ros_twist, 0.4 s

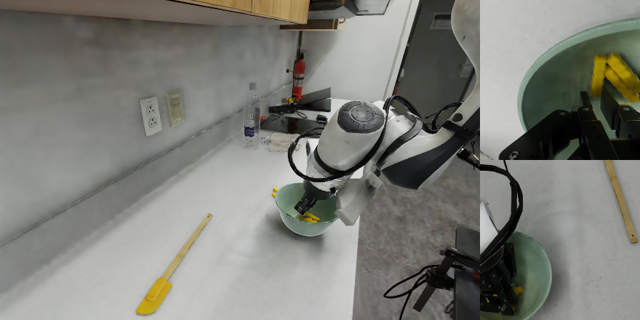R 548 24 38, 30 -32 -90, 11 95 -30, 17. Camera 362 540 456, 56 -68 -47, -77 -64 1

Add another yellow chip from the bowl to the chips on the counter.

twist: {linear: {x: -0.005, y: -0.002, z: -0.005}, angular: {x: 0.00, y: 0.00, z: 0.00}}
gripper: {position: 0.018}
